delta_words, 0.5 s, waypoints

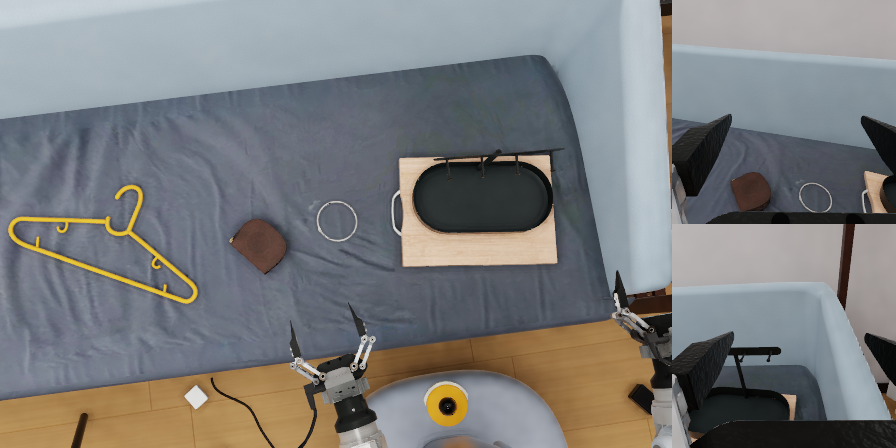R 506 1099 116, -16 1 99, 99 6 16, 97. L -23 1123 44, -32 1 95, 95 -4 32, 97. Camera 1459, 0 99 17, 100 0 0

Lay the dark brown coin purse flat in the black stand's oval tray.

L left 46 down 149 away 68 tipnear 24 ccw 16 tipright 14
